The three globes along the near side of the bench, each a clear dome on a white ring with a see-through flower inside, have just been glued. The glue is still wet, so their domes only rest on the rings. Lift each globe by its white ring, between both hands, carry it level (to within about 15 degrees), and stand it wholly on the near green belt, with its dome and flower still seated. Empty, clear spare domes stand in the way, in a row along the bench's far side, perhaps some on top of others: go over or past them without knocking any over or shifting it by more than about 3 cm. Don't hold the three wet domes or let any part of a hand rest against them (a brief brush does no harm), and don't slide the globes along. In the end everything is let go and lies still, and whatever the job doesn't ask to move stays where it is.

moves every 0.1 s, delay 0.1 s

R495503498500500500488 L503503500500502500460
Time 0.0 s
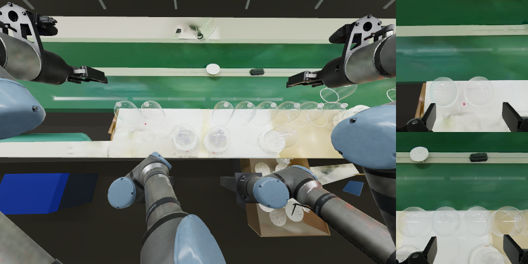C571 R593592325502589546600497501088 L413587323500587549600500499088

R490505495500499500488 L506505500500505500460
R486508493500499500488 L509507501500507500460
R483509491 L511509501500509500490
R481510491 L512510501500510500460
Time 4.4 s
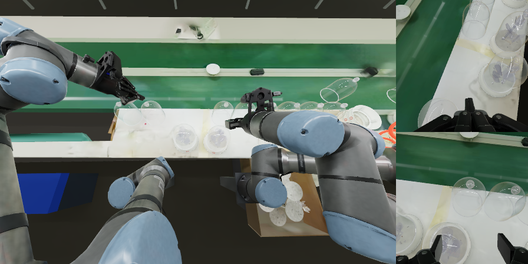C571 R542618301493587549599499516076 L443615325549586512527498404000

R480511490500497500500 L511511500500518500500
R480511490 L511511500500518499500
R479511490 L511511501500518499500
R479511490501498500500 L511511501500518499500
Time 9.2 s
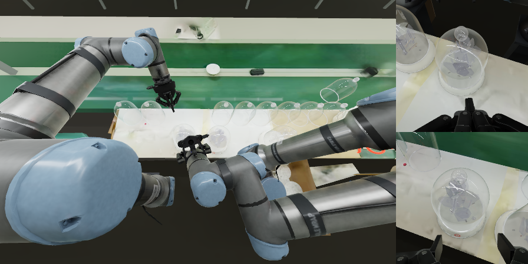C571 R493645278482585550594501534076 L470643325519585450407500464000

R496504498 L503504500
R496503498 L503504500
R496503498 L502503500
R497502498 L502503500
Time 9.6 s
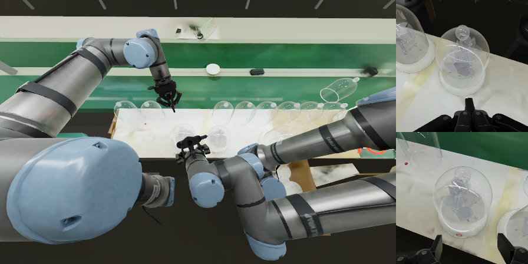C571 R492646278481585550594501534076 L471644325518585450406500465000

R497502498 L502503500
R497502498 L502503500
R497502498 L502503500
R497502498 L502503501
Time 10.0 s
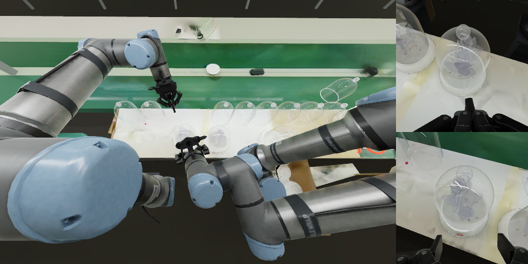C571 R492646277482585550594500534076 L471644325518585450406500465000

R496502498 L502503501
R496502498 L502503501
R496503498 L502503500
R497502499 L502502500
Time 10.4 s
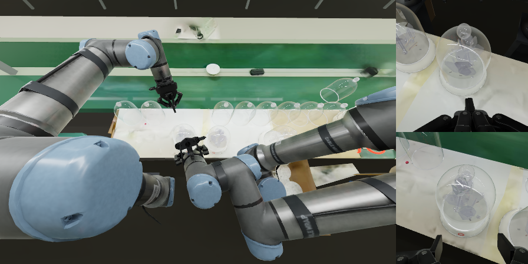C571 R491647277482585550594500534076 L471645325518585450406500465000

R497501499 L502502500
R498501499 L502502500
hold
hold
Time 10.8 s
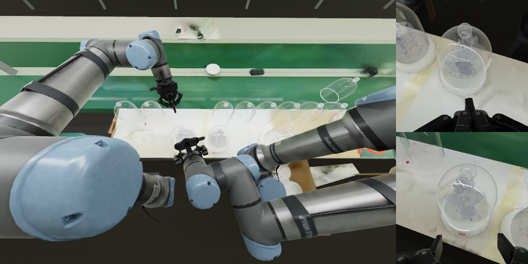C571 R490647277482585550594500534076 L472645325518585450406500465000

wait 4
R500505501 L500505500
R501511501 L501511499
R501517501 L502516499
R502522502 L503520498
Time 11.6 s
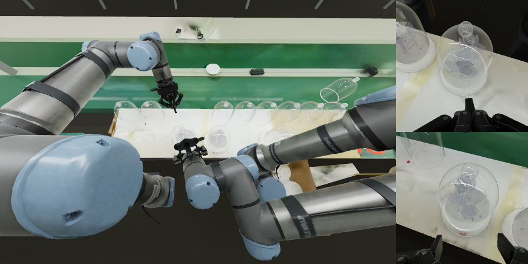C571 R490649276481585549594501534076 L472647325518585450406500465000

R501524502 L503522498
R501524502 L503523497
R501525503 L503524497
R501525503 L503524496
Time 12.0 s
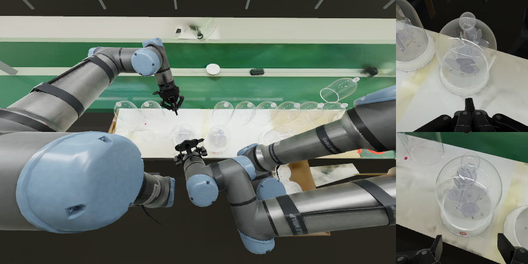C571 R490654277481585549594501534076 L473652325518585450406500465000

R501525503 L503524496
R501525503 L503524496
R501525503 L503524496
R501524503 L503524496
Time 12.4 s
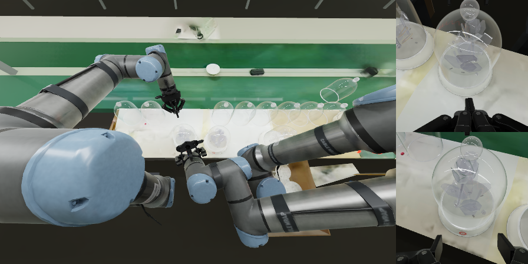C571 R490660277481585549594501534076 L474658324518585450406500465000

R501525503 L502524495
R501525503 L502524495
R501525503 L502524495
R501525503 L502524496
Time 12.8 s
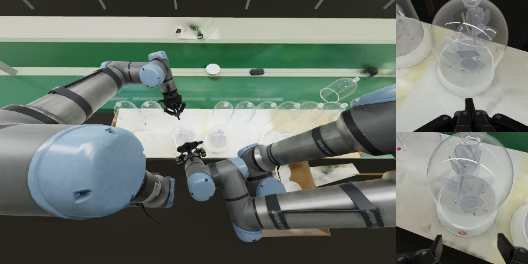C571 R490666278481585550594501534076 L474664323518585450406500465000

R501525503 L502524496
R501525503 L502524496
R501525503 L502524496
R501524503 L502523496
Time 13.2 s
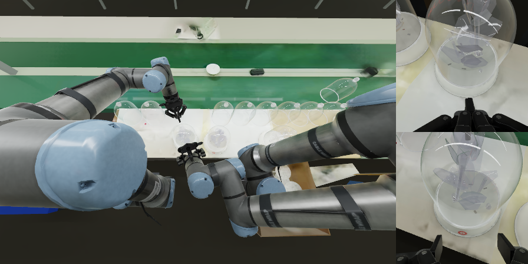C571 R489672278481585550594501534076 L475670322518585450406500465000

R501523503 L501522497
R501519503 L501518497
R501518503 L501517498
R501516502 L501516498
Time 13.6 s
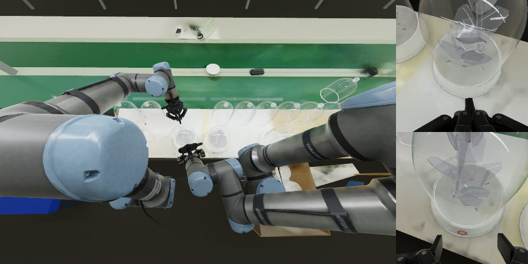C571 R489677279481585550594501534076 L475675321518585450406500465000

R501516502 L501515498
R501515502 L500514498
R501514502 L500513498
R501511502 L500510499
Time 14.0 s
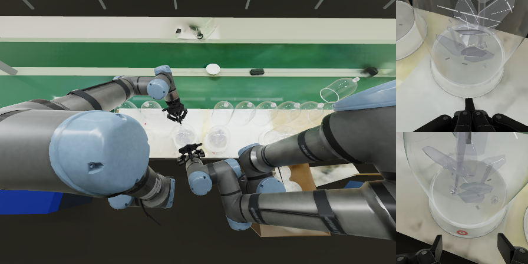C571 R489680279481585550594501534076 L475679320518585450406500465000

R501510502 L500509499
R501510502 L500509499
R502509501 L500508499
R502509501 L500508499
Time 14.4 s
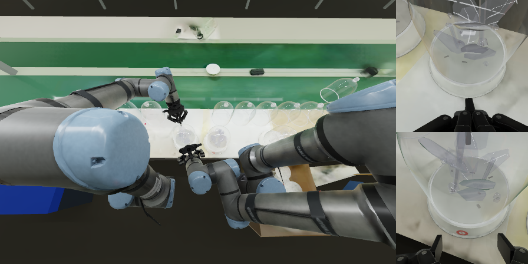C571 R489682279481585550594501534076 L475681320518585450406500465000

R502508501 L501507499
R501508501 L501507500
R501507501 L501506500
R501506501 L500506500
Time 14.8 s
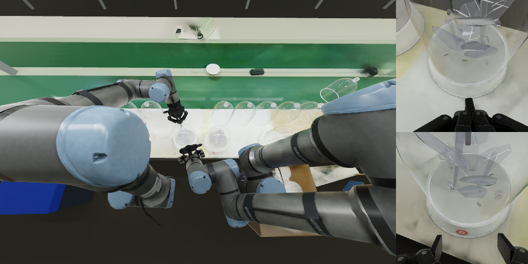C571 R489684279481585550594501534076 L476683320518585450406500465000

R501506501 L500505500
R502505501 L500505499
R502505501 L500504499
R502505501 L500504499
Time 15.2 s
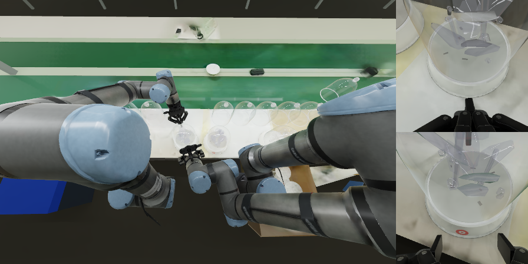C571 R489685279481585550594501534076 L476684320518585450406500465000

R501505501 L500504500
R501505501 L500504500
R501505501 L500504500
R501505501 L500504500
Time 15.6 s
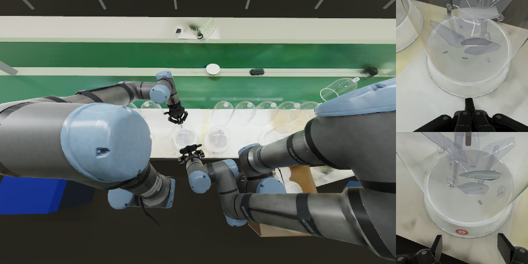C571 R489686280481585550594501534076 L476685320518585450406500465000

R502504502 L500504500
R502504502 L500504500
R502504501 L500503500
R502503501
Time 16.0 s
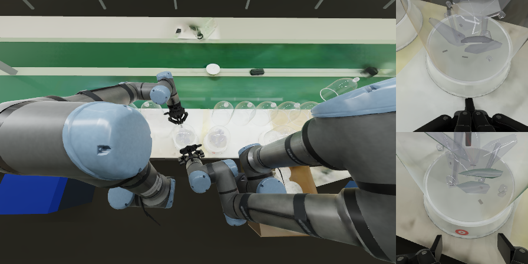C571 R489687280481585550594501534076 L476686320518585450406500465000

R501502501
R501502501
hold
hold
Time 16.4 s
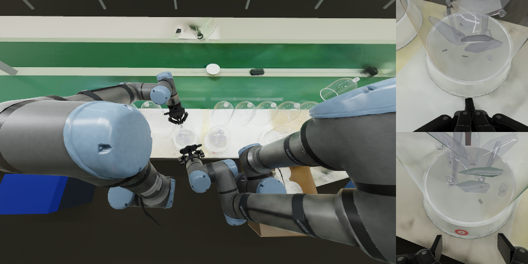C571 R489688280481585550594501534076 L476686320518585450406500465000

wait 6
R500500501 L500501499
R499501502 L500501498
R499501503 L500502497
R499501504 L499502497
R499501504 L499502497
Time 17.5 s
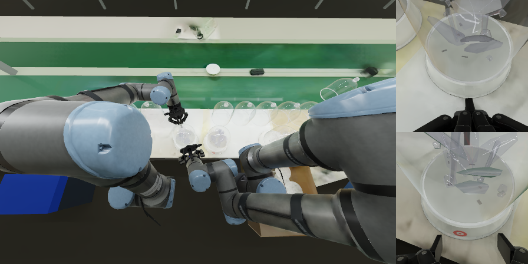C571 R489688281482585550594500534076 L476687319518585450406500465000

R498501503 L499502498
R498501503 L500501498
R498500503 L500500498
R498500503 L501500498
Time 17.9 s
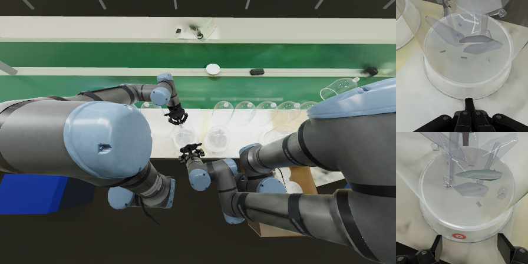C571 R489689281482585550594500534076 L476687318518585450406500465000

R498500503 L501499498
R498499503 L501499498
R498499503 L501498497
R498498502 L501498497
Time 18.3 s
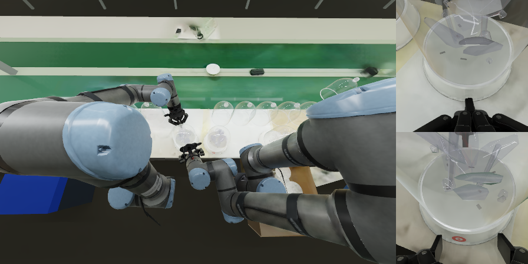C571 R489689282482585550594500534076 L476687318518585450406500465000

R497498502 L501497497
R497497503 L501497497
R498498502 L501497498
R498498502 L501498499
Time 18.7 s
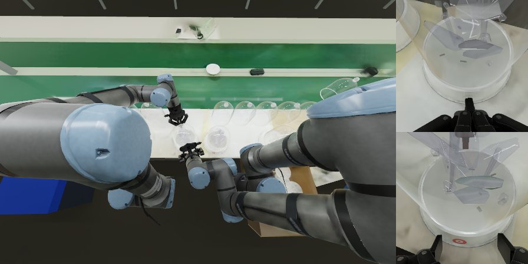C571 R488688283482585550594500534076 L476687317518585450406500465000

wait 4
L501499499
R499498501 L501498498
R499498501 L501498498
R499497502 L501498498
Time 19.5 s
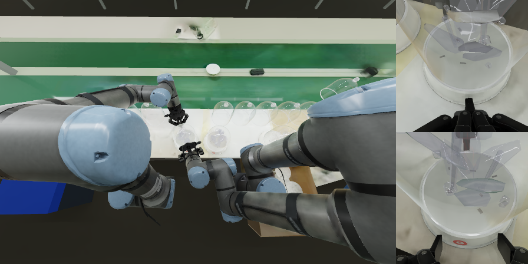C571 R488688283482585549594500534076 L476686317518585450406500465000

R499496502 L501498498
R499496501 L501498497
R499495501 L501497497
R499494501 L501496497
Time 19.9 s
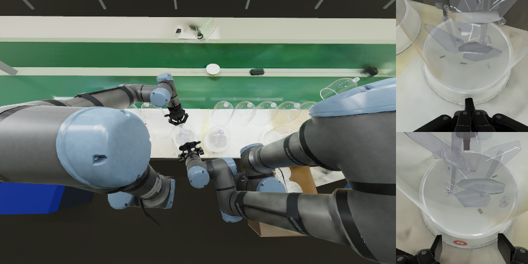C571 R488687283482585549594500534076 L476685317518585451406500465000

R499492501 L501493497
R499489501 L501491497
R499486501 L501488498
R499484501 L501486498
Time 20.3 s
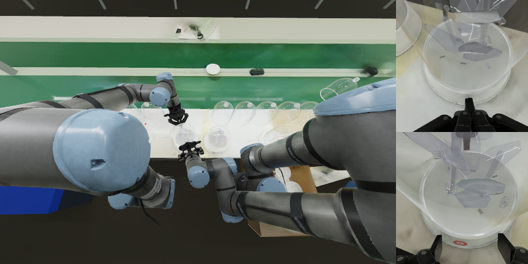C571 R488686283482585549594500534076 L476684317518585451406500465000

R499487501 L501488498
R498490501 L501492498
R498494501 L501495498
R498496501 L501498498
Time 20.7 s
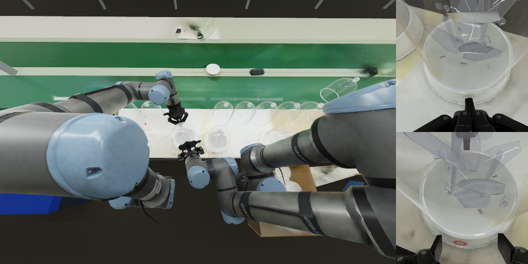C571 R488683283482585549594500534076 L476681317518585451406500465000

R499497501 L501499498
R499498501 L501500498
R499498501 L501500498
R499498501 L501500498
R499498501 L501500498
R499496502 L501498498
R499494502 L501496498
R499491503 L500493499
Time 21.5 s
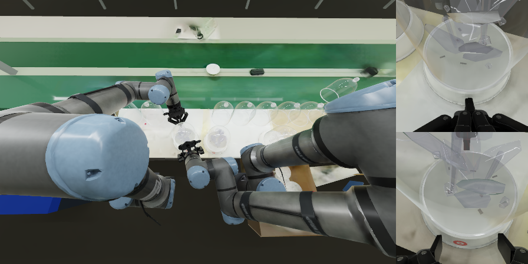C571 R488683283482585549594500534076 L476681317518585451406500465000

R499488504 L500491500
R499485507 L500488502
R499483509 L500486504
R498480512 L499483507
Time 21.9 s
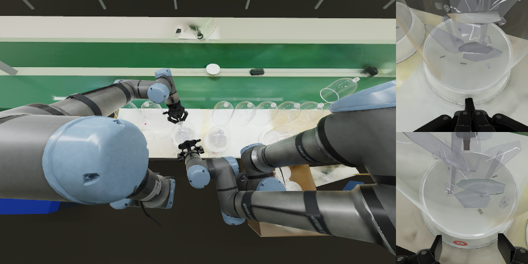C571 R488680284482585549594500535076 L476678318518585451406500465000

R498478515 L499481510
R497477517 L499480513
R497477520 L499480515
R497478521 L498480516
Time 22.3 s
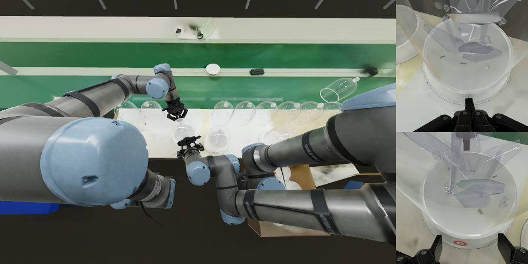C571 R488675287482585549594500535076 L476674321518585451406500465000

R497478522 L498481517
R496479523 L498482518
R496479524 L498483519
R496481524 L498484519
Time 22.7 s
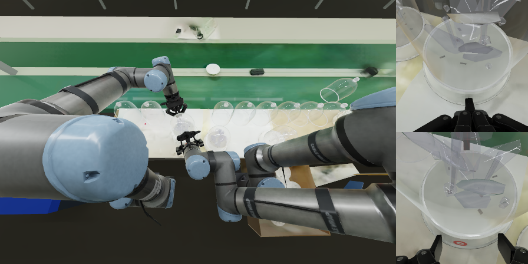C571 R487671292482585549594500535076 L475669326518585451406500465000

R496481523 L497485518
R495479528 L496483523
R494477532 L495481527
R493478532 L495482527
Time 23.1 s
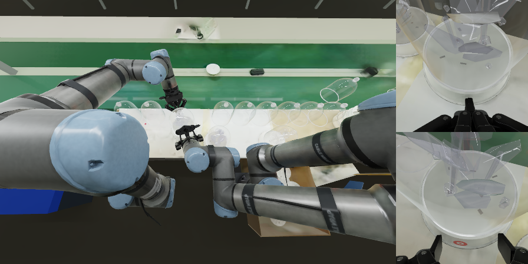C571 R486666298482585549594500535076 L474664332518585451406500465000

R493481531 L495484526
R494483528 L495486523
R494484526 L496487521
R494486524 L496489519
